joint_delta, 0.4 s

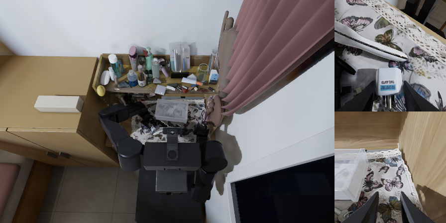R joints 24 -3 -3 -129 3 -2 36, 317 -221 137, 92 -10 -37, -10 -99 0, 30. L joints 61 -35 -93 79 -19 -67 42, 320 147 23, -53 -45 -72, -66 75 1, 40. Camera -193 27 1303, 46 0 -89, 2 -100 1

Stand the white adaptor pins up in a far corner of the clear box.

L497500500500503500499482
